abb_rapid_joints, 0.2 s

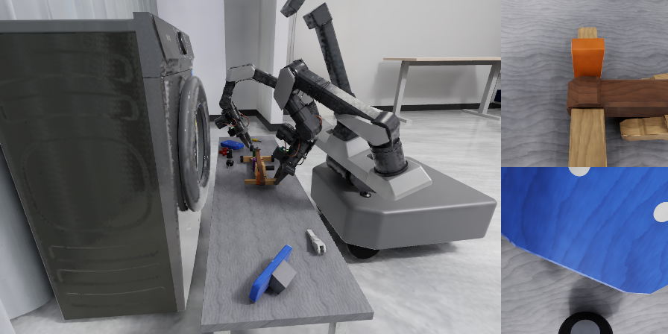R joints -7 133 -83 45 10 10, 277 -353 338, -46 18 -87, -36 -93 0, 50. L joints -53 136 -27 -65 34 -32, 231 91 328, 51 -11 -85, -9 -99 7, 19. Camera 451 1023 770, -12 -92 -37, -99 13 -1
T_ROB_R: MoveAbsJ [-7.3,133.2,-82.5,44.7,10.1,9.8], vmax, fine, tool0;
T_ROB_R: g_MoveTo 49.9;
T_ROB_L: MoveAbsJ [-52.7,136.3,-27.0,-64.8,34.1,-31.8], vmax, fine, tool0;
T_ROB_L: g_MoveTo 18.8;

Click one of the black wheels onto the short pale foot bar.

T_ROB_R: MoveAbsJ [-7.0,134.1,-81.5,43.1,10.3,9.7], vmax, fine, tool0;
T_ROB_R: g_MoveTo 51.2;
T_ROB_L: g_MoveTo 0.0;
